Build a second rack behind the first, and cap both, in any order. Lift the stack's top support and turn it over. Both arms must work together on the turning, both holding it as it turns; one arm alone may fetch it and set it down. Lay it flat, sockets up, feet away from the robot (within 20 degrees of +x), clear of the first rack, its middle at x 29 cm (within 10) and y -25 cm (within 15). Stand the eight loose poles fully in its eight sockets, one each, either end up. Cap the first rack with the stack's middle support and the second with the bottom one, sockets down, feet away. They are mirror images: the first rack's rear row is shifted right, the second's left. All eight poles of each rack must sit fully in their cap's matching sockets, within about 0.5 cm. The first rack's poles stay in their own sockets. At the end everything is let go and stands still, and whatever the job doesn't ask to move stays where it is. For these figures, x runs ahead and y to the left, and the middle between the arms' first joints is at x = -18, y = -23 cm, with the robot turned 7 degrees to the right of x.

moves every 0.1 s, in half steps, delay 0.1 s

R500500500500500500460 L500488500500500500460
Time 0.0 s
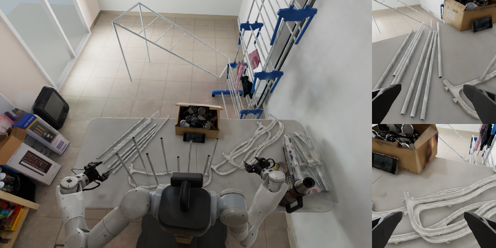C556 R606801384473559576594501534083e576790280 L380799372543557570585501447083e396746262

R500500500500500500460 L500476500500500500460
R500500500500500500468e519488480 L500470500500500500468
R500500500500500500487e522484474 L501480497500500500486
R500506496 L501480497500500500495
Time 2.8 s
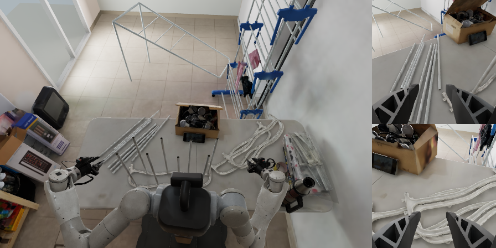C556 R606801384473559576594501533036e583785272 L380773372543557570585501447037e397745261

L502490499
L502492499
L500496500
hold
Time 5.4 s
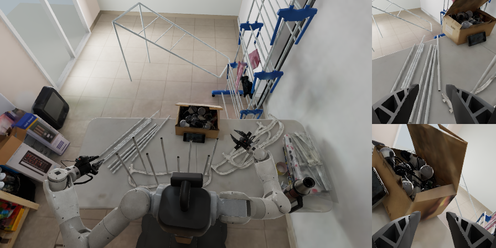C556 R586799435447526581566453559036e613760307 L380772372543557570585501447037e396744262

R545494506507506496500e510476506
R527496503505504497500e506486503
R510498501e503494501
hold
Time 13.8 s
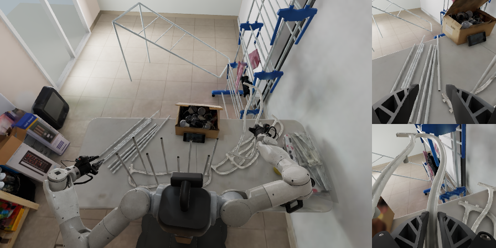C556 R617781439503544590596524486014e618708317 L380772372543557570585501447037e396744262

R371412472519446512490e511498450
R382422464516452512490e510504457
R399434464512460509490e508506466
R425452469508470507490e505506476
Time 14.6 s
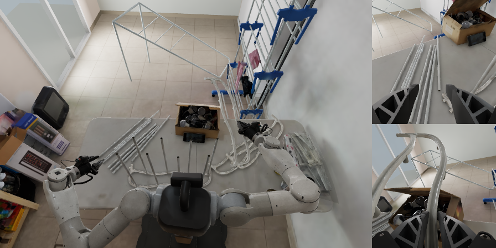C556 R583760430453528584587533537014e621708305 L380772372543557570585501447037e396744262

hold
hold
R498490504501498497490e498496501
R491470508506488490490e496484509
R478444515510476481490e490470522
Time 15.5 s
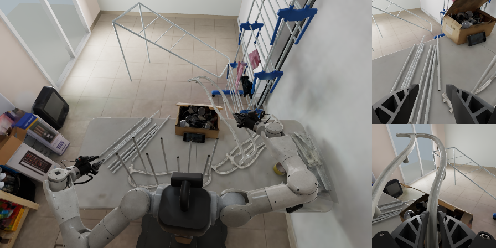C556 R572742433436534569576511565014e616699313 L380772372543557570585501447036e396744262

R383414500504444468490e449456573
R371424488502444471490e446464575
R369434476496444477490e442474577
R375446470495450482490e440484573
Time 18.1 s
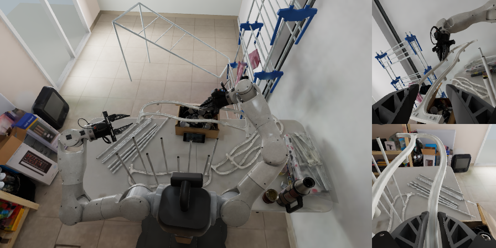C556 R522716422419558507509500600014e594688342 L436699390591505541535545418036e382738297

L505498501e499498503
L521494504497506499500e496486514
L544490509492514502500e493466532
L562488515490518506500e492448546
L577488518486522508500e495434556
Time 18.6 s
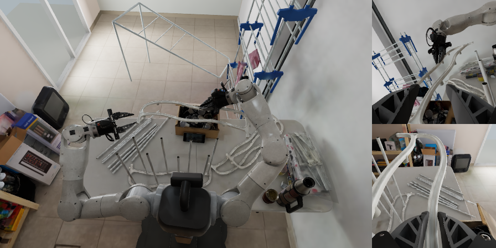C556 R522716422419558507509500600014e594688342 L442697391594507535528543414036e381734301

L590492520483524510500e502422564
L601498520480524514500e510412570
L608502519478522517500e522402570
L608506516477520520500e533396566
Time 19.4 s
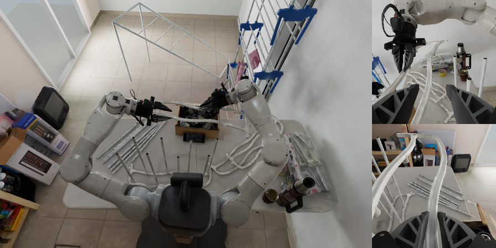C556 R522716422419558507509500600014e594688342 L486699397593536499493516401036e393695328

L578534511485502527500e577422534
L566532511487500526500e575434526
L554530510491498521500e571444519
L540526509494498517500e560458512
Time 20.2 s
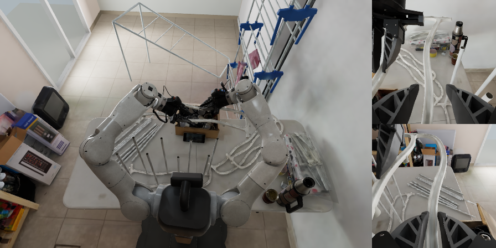C556 R522716422419558507509500600014e594688342 L508710400580559491490500401036e417673336

hold
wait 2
L497506502
L495510503
L495514503
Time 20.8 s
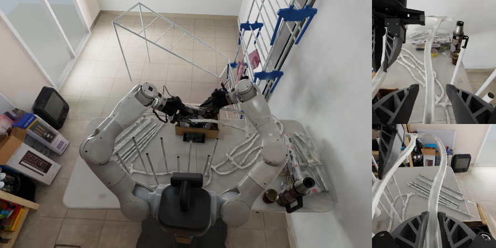C556 R522716422419558507509500600014e594688342 L508710401580559492490500400036e417673336

L495512503
L495512503
L495512503502502499500
L495512503
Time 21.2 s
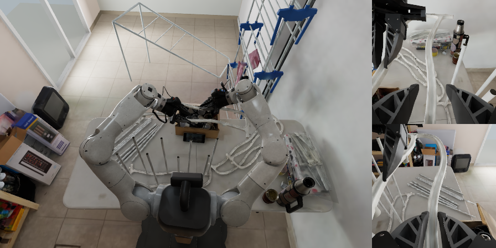C556 R522716422419558507509500600014e594688342 L507712401580559492490500401036e416674337

L496512500
L496512500
L497512502
L498512501
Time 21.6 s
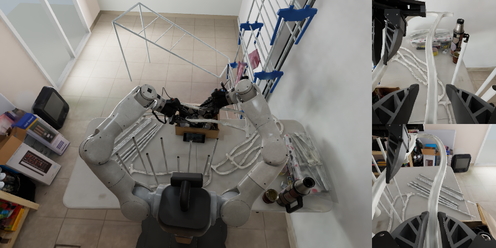C556 R522716422419558507509500600014e594688342 L506713402580559492489501401036e416675337

L499512498
L499510498
L497510499
L498512501
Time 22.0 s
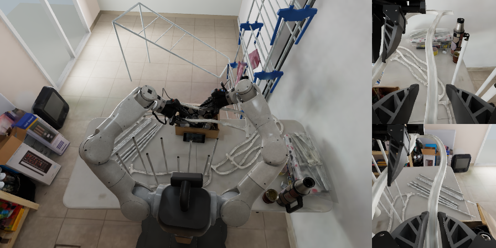C556 R522716422419558507509500600014e594688342 L507715401580559492489501401036e416675337

L498514501
L497512499
L497508499
L499504498
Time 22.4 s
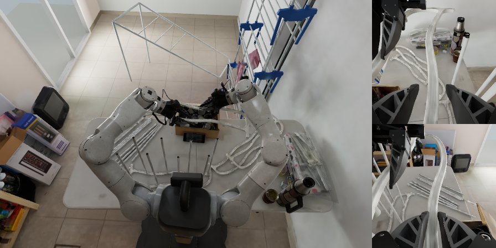C556 R522716422419558507509500600014e594688342 L506717402580559492489501401036e415675338

L499504498501500502464
L500502500501500502464
L500500500500500500478
L500500500500500500486
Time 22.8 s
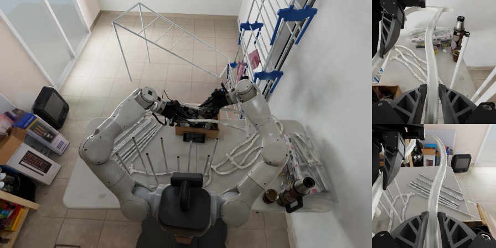C556 R522716421419558507509500600014e594688342 L506717401580559492489501401015e415675337

L500500500500500500486
L500500500500500500486
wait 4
R500492500506500499490 L499496503506500499490
R501482502512498498490 L499492503512500498490
R500472500519498496490 L501486502518498499490
R500470500521498497490 L499484503520498498490
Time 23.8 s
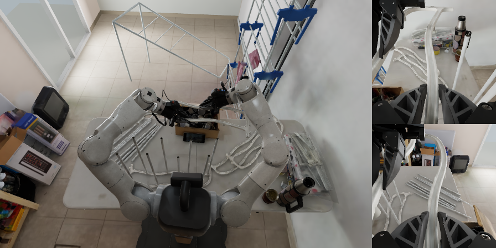C556 R522714422420559510508494599014e594687341 L506716402581559495490507401015e414675336

R500470500521498497490 L500484504521498497490
R500472500520498498490 L500486504521498497490
R500472500520500498490 L500484504521498497490
R499472498521500497490 L500484504520498498490
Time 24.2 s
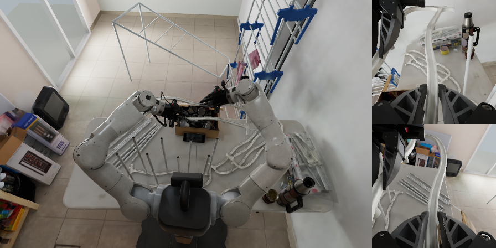C556 R522708422420558518507479598014e596685337 L506714403582558505491522403015e411675332

R501474497519498496490 L499486503517498497490
R501474497517498497490 L499486503519500496490
R499474498520498498490 L500486504521500497490
R501472497521498497490 L500484504521498497490
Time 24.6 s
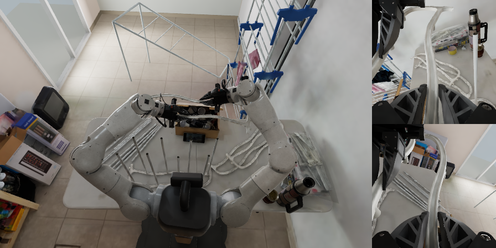C556 R521702422421556525506466594014e597684334 L507711403583555514492535407015e408675329

R500476496517498497490 L499486503517498497490
R500476496519498496490 L500486504518498499490
R501474497521498497490 L501486506520498498490
R500472496522498499490 L500484504521498497490
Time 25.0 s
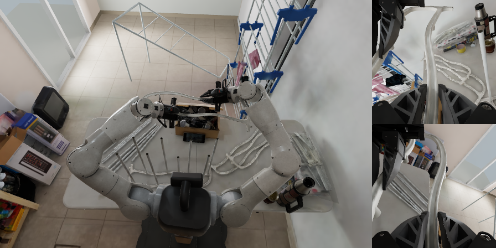C556 R521697422422553532504453588014e599683331 L507708404583551522493548412015e406676326

R500478496518500499490 L499486503517498497490
R499470494524498498490 L499480505524498498490
R498458492535498496490 L499474510535498496490
R499454489536498495490 L500472509536498495490
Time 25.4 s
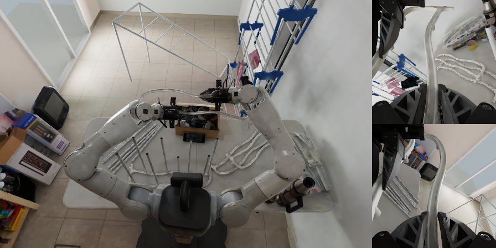C556 R521690421422548540502438578014e602683327 L507705406583545532495563422015e404677323

R499456487536498495490 L502472508536498495490
R499458487537498497490 L500472509537498497490
R498460485537496497490 L500474509537498497490
R498462485536496495490 L500474509536498495490
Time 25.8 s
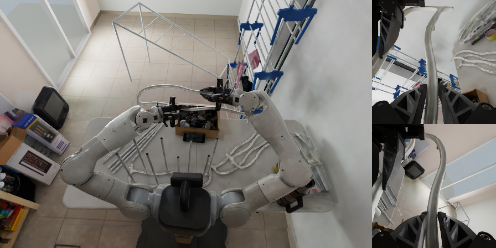C556 R520681419422537551499418558014e606684321 L507699408584533544498582443015e401679320

R499462482537498497490 L501472506536498495490
R499464482537498497490 L500472507536498498490
R499466482536498498490 L500472509536498498490
R499468482536496498490 L500472509537498497490
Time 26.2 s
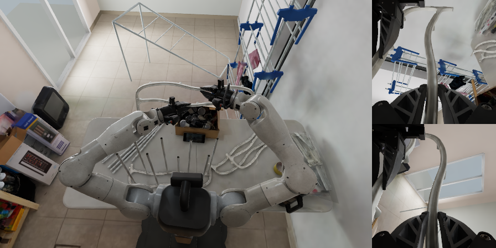C556 R520672416422523558497406533014e609687316 L507694410583518552500595468015e399680318

R499470482536496498490 L500472509537498497490
R498474480536498498490 L500472509535498496490
R500474479537498500490 L500472507535498496490
R500476479538496499490 L500472507536498498490
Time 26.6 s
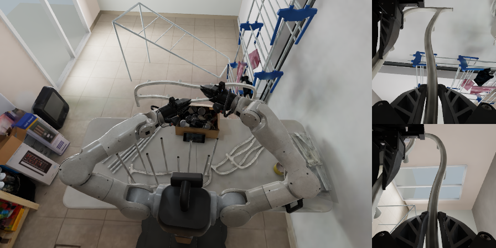C556 R519665412421507561495400506014e612690313 L507688413583501556502600495014e399681320

R501478481536498498490 L500472509536498498490
R502482483534498499490 L500474509536498498490
R500484484537498500490 L499472510536496498490
R501486486537498500490 L499472510537496500490
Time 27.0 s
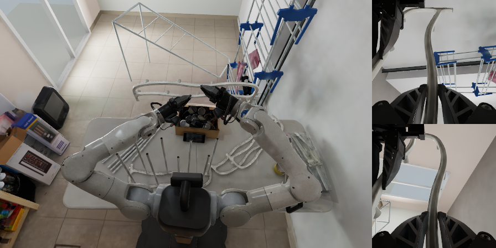C556 R519660408420491559494403477014e615695311 L507681414581484556503597523014e400681323

R503488485534498499490 L500474509537498500490
R504492486534498499490 L500474509535498501490
R504492486535498501490 L499474510535498501490
R501498495519498501490 L500486507521498500490
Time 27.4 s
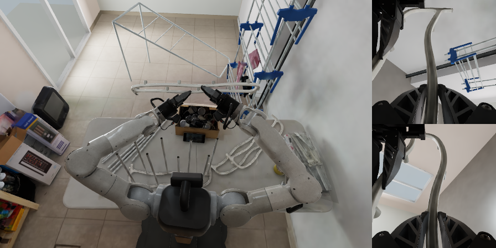C556 R519656404418476552494413451014e617698311 L507675416580469551502587549014e402680327

R501500495519498501490 L500484507521498500490
R502492487532498500490 L499472505532498500490
R503500494519500501490 L500484504519498501490
R502500496519498501490 L500484504521498500490
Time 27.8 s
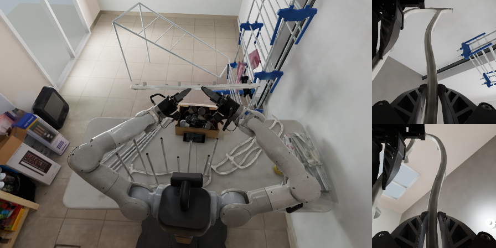C556 R519655402418466546495423436014e617700312 L507671417580460545502577564014e405680331

R501496490531498501490 L499474505532498500490
R503502498519500501490 L500486507519500501490
R503502498520498502490 L500484504521498500490
R502498492531498501490 L499474503531498501490
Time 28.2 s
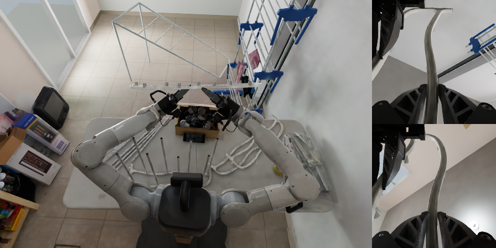C556 R519654400417458538497436423014e617701313 L507667417580453539501565576014e407680334

R502502499519500501490 L499484505521498500490
R503502501517500502490 L499484505519498501490
R502500496524498502490 L499480503526498501490
R503502498522498501490 L500482504523498500490
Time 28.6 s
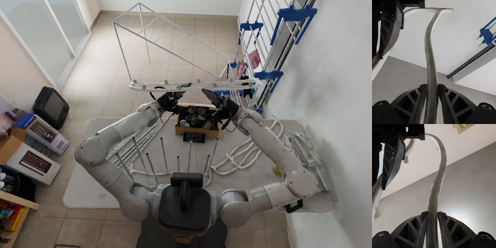C556 R519653398417452529499451413014e616701316 L506663417579447531499550587014e410680337

R503502501521500500490 L499484503521498500490
R502502499521500500490 L499484503522498501490
R503504501519500501490 L499484503520498502490
R504504502514500501490 L499488503516498500490
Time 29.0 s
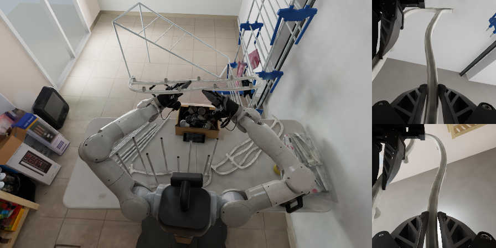C556 R520653397417447520500465406014e615700319 L506660418580444523498535594014e413680341

R502504503514500501490 L499490503514500501490
R502502503514498501490 L501488502514500501490
R504502502514498501490 L500488500514498501490
R503502501513500502490 L500488500513500499490
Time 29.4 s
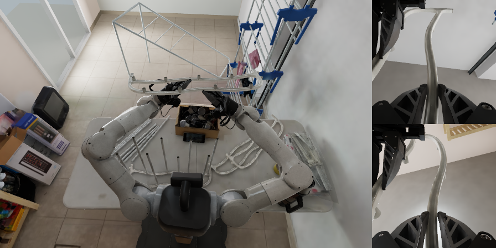C556 R520654397418445513501476403014e614699322 L506658418580442517497524597014e415680343

R503502501512500500490 L500490500513500499490
R503502501509500500490 L500492500510500501490
R501502502510500501490 L500490500510500501490
R501502502513500502490 L500490500512498500490
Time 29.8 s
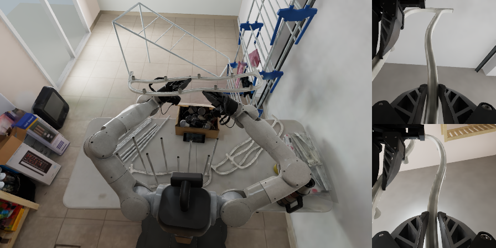C556 R520654396418444508502484401014e612699325 L506656418580441512497516599014e416681345

R502502503513500502490 L500490500513498499490
R504502502512500500490 L500490500513500499490
R501502502510500501490 L502492499512500500490
R501502502510500501490 L501490497512500500490
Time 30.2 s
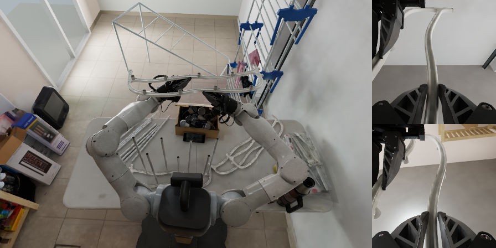C556 R520654396418443502502493400014e611698327 L506655418580441507496507600014e418681347

R501502502512500500490 L499490498513500502490
R502502503509500500490 L502492499510500501490
R502502503 L500496500
hold
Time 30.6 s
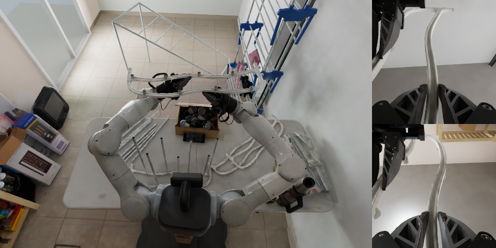C556 R520654396418442498503500400014e610698329 L506653418581441504495500600014e419681348

hold
hold
R501500502500500500518
R501500502500500500518
R501500502500500500514
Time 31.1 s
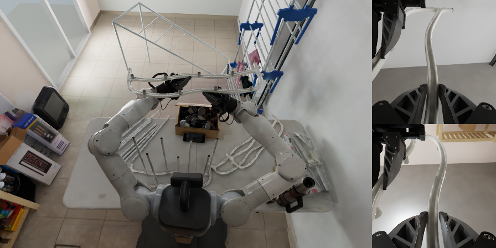C556 R520654397418442498502500400024e610698330 L506653418581441503496499600014e419681348

hold
hold
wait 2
R500512500
R500524500
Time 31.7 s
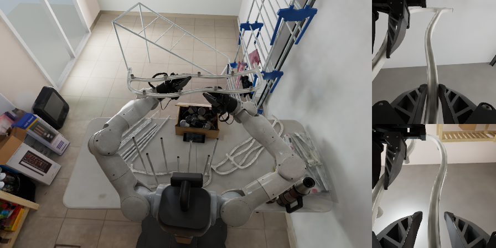C556 R520654397418442498503500400031e610698330 L506653417580441503496499600014e419681348

R500520500
R500520500
R499526498
R500522500
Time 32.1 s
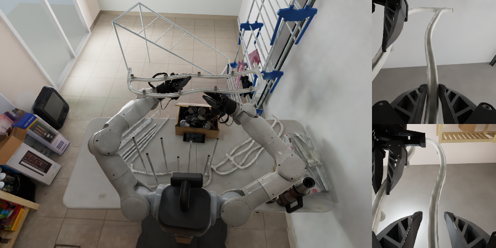C556 R520658397418442498503500400031e610699330 L506653418580441503496499600014e419681348

R499512498493500500500
R500508496488500500500 Le489510501
R498508492479500500500 L499500498e489510501
R497506490472500500500 L495502499
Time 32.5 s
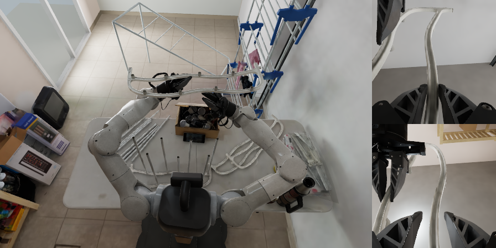C556 R520661397418442502502493400031e612701327 L506653417580441503496499600014e419682348

R495506482467500498500 L497504495
R493504479464500498500 L494500494
R491504475465500499500 L493500495
R490502474465500499500 L493502492
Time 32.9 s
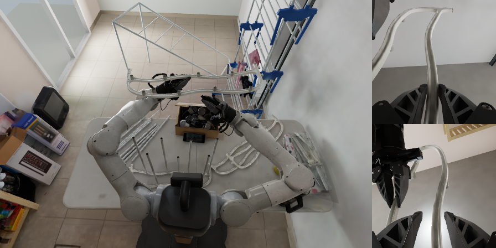C556 R519663395418445517501468405031e616703319 L505653417580440503496500600014e418682348

R489502472464498498500 L492504491
R489500472465498499500 L491502492
R489498472467500498500 L491504492499500503490
R486498471467500498500 L492504491
